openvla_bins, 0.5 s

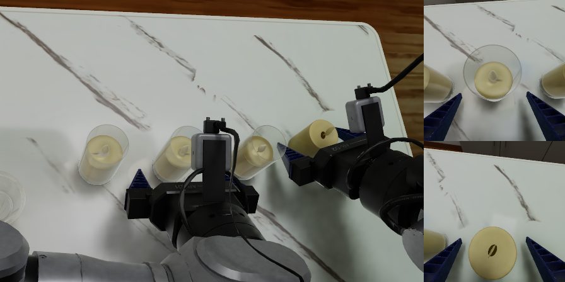R 151 -4 826, -48 -41 77, 88 -24 42, 103. L -47 45 730, -31 -44 84, 94 1 34, 103. Camera 716, 32 -33 -89

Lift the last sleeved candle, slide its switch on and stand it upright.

134 130 117 128 128 128 255 125 118 135 128 128 128 254
